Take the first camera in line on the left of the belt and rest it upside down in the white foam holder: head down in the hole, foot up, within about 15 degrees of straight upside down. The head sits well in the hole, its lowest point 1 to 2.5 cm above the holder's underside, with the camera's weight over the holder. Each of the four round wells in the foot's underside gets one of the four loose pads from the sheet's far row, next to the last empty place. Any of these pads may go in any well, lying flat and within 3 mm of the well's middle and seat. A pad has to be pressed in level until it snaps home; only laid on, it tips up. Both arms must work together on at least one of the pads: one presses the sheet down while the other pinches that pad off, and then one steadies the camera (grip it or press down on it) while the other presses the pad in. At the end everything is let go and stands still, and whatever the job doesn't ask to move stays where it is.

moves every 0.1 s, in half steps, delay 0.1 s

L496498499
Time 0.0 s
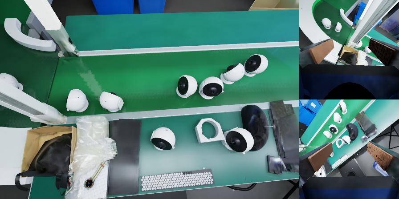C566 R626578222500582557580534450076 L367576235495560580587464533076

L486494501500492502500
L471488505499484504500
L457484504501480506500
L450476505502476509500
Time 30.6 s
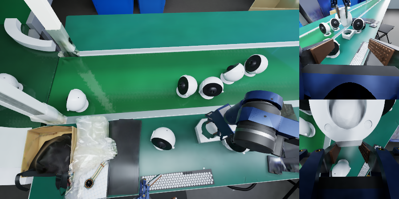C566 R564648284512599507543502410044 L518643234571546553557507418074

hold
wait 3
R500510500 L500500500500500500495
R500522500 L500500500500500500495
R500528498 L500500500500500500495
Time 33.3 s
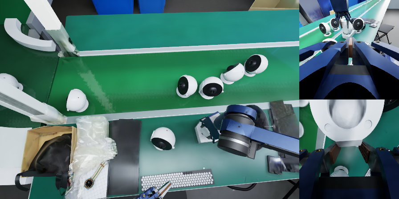C566 R565665283512599507543501410055 L518643234571546553557507418000

R500500500500500502505
hold
hold
hold
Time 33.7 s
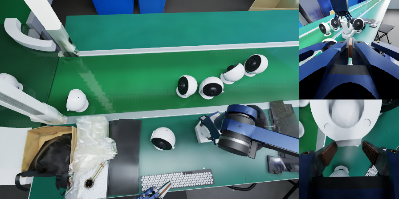C566 R564665284511599507542502409059 L518643234571546553557507418000

R498496500
R498492500
R498486500
R498482500
R498482500
R500488500
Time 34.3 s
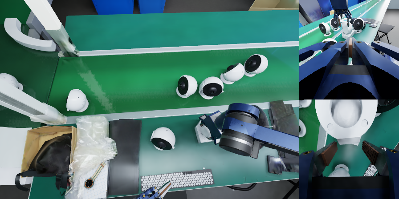C566 R564662283511599507543502410059 L518643234571546553557507418000

R498490500
R498490498
R498488500
R498488500
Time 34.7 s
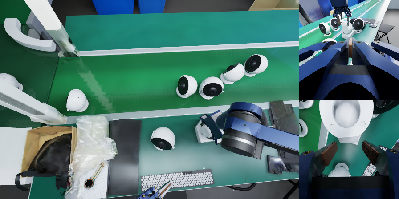C566 R563660283511599507543502410059 L518643234571546553557507418000

R498490500
R500492500
R500494500
R498494500
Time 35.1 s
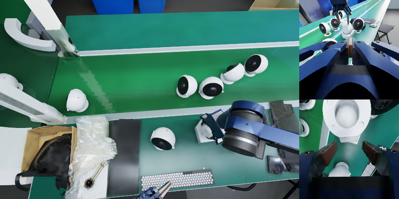C566 R563658283511599507543502410059 L518643234571546553557507418000

R498494500
R500494500
R500494500
R500494500
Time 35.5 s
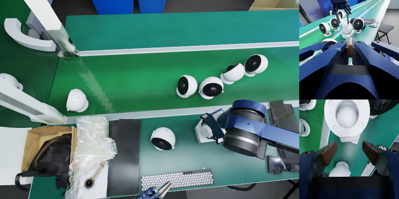C566 R563657283511599507543502410059 L518643234571546553557507418000

R498496500
R498496500
R500494500
R500494500
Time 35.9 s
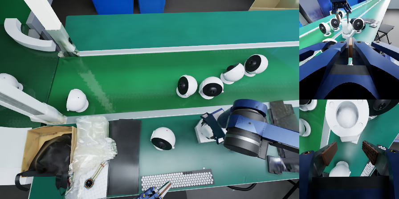C566 R563656283511599507543502410059 L518643234571546553557507418000

R500496500
R498496500
R498494498
R500494498
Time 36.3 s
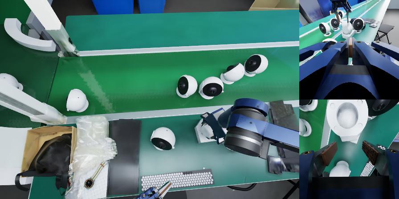C566 R563655283511599507543502410059 L518643234571546553557507418000

R500496500
hold
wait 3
L504516501499502504500
L512558500494506511500
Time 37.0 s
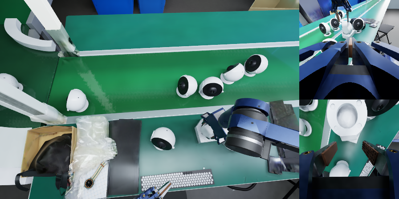C566 R563654283511599507543502410059 L518644234571547553557507418000

L520602500488512520500
L525626498485516524500
L527632497483518523500
L527622497482518519500
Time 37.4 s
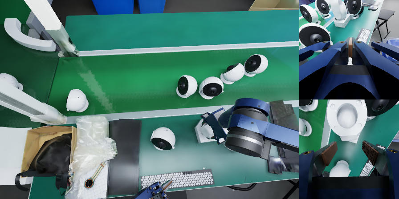C566 R563654283511599507543502410059 L523670234567563538545506411000

L525598498482514511500
L522570500486510508500
L512538500493504505500
L506512499
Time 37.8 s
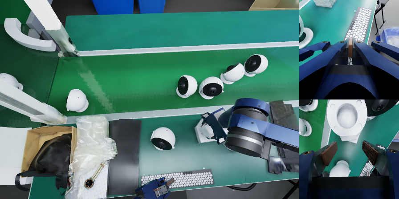C566 R563654283511599507543502410059 L527686233565571526538500407000

hold
hold
hold
hold
R500500500500500500460 L500502500
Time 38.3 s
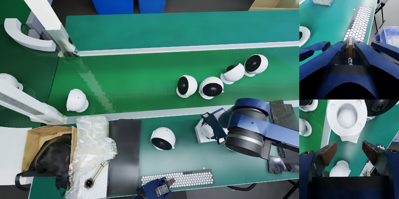C566 R563654283511599507543502410059 L527686233565571526538499407000

R500500500500502500460 L500504500
R500500500500500500467 L500506500
R500500500500500500486
L500502500
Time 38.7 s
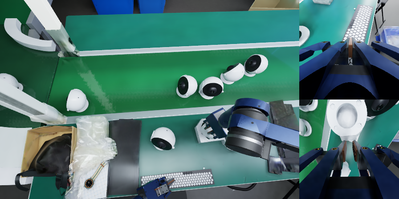C566 R563654283511599507542502409013 L527687233565571526538499407000

L500504500
L500504500
L500504500
L500504500
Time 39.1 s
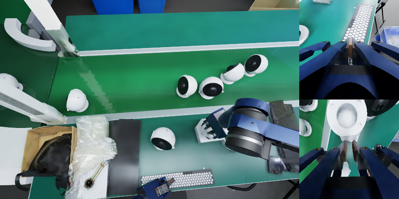C566 R563654283511599507542502409013 L527688233565571526538499407000

L500504500
L500504500
hold
L500504500
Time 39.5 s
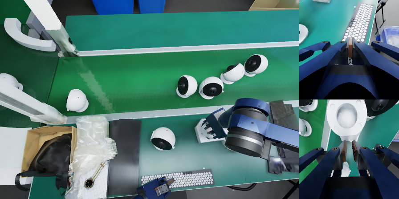C566 R563654283511599507542502409013 L527688234565571526538499407000

hold
hold
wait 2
R495512493
R481542470500504500500
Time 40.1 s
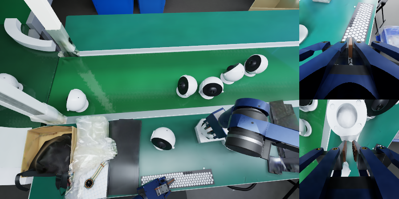C566 R563655282511599507542502409013 L527688234565571526538500407000

R465578437500506502500
R449602403497508506500
R437608378494510509500
R432598363492508513500
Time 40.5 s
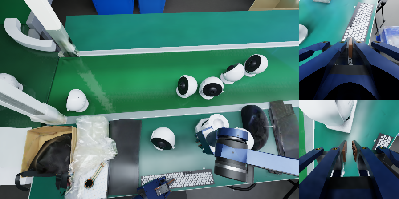C566 R552674264508600506534503406013 L527688234565571526538500407000

R436580364489508514500
R446556386492508513500
R467530427494504509500
R489512470
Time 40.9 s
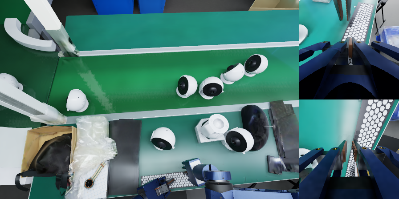C566 R540687240498600500530500405013 L527688234565571526538500407000

R499502494
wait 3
R500502500
R500504500 L500502500
R500504502500502498500
R500504500
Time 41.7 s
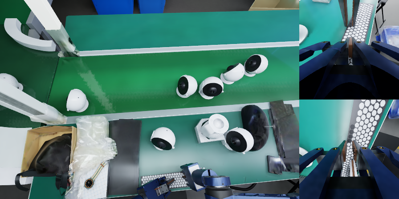C566 R540687240498600500529500404013 L527688234566571526538500407000

R500506500
R500506500 L500502500
hold
R500504500
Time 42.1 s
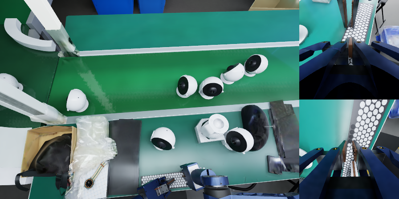C566 R540688240498600500529500404013 L527688234566571526537500407000

R500504500
R500504500
hold
R500502500
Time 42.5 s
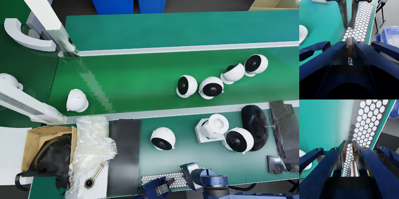C566 R540689240498600500528500404013 L527688234566571526537500407000

R500504500
R500504498
R500504500
R500504500
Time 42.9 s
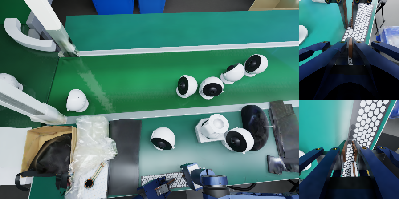C566 R540690240498600500528500404013 L527688234566571526537500407000

hold
hold
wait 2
R500500500500500500495
R500500500500500500495
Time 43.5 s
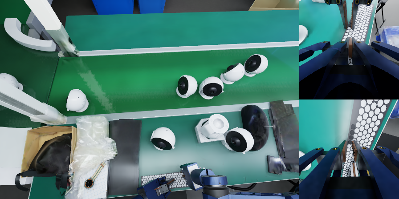C566 R540690240499600500528500404012 L527688234566571526537500407000

R500500500500500500495
R500500500500500500495
R500500500500500500495
hold
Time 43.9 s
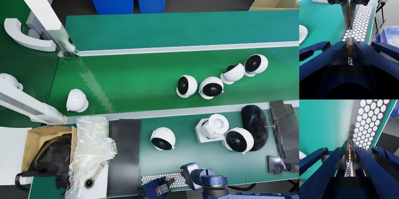C566 R540690240498600500528500404002 L527688234566571526537500407000

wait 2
R500498500500500500509
R500494500
R500488502
R502484502
R500490500
hold
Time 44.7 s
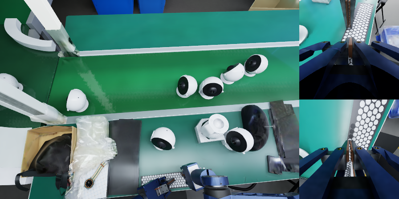C566 R540688240498600500529500404002 L527688234566571526537500407000

hold
hold
R507492507 L500492500
R512486514 L502484502
R513484519 L505480507
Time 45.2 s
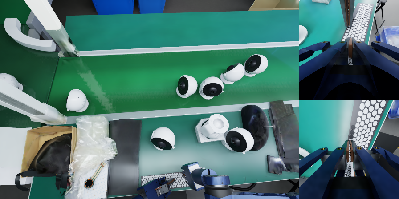C566 R541686241498600499529500404002 L528687233566571526537499407000

R513482519 L507480507500500498500
R513482519 L508480510
R515482519 L508478512500498498500
R515482517 L510478512500498498509
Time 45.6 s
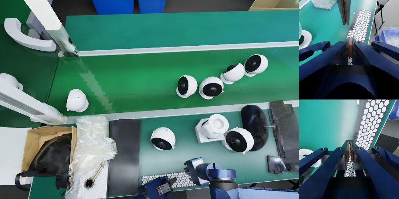C566 R544683245498600499529500404002 L529683235566570526538499407000

R513482517 L512480514500498498509
R513482519 L514480515500498498516
R513482519498500502500 L514480515500500498511
R513484517 L513482517500500500516
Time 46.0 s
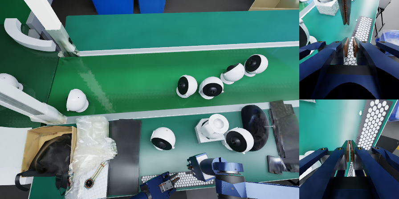C566 R547679248498600498529499404002 L531679239567569527539499408014

R513484519 L513482517502498500511
R513482519 L515482517502498498516
R513482517 L513484517500500498510
R508490510 L508490510500500500506
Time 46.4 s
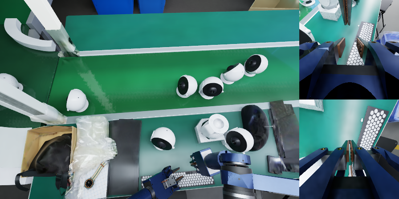C566 R549675252498600498529499404002 L534675242567569528540499408032

R508490510 L508490512500498500510
R512486514 L514486515500500498510
R508490512 L508490512500500498507
R506490509 L508490512500498498511
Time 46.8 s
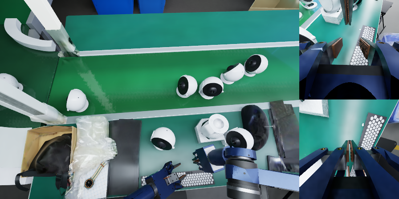C566 R551673254498600498529499404002 L536673245567568529540499408041

R512486514 L513486517500498500510
R508490512 L510490510500500500507
R508490510 L510490510500500498511
R512486514 L513486517500498498510
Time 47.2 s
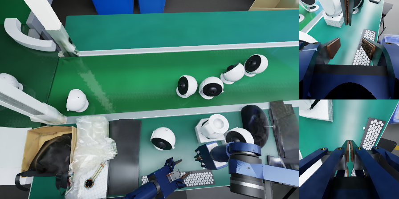C566 R553671256498600498529499404002 L538671247567568529541499409051

R506490511 L510490512500500500507
R506490509 L510490512
R512486512 L513488517500498498500
R508488510 L510490512
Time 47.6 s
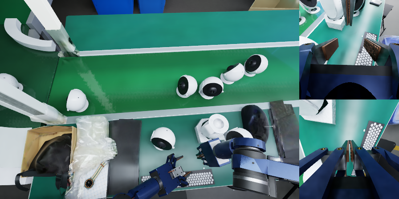C566 R555668259498600498529499404002 L541669251567568530542498409059

R508490510 L510492512
R512486514 L515488519
R506490511 L510492512
R506490511 L510492512
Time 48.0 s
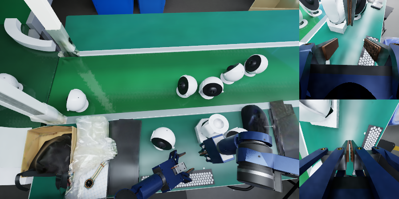C566 R557666261498600498529499404002 L543667254568567530542498409059

R512486512 L513488517500498498500
R508490510 L512490514
R508490512498500500500 L512492514
R510486514 L513490519
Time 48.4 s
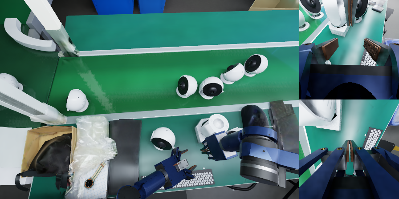C566 R559664263498600498529498404002 L545665257568567531543498410059

R506488511 L510492512
R508490510 L512492512502498498500
R512486512 L515490517
R508488510 L512492512
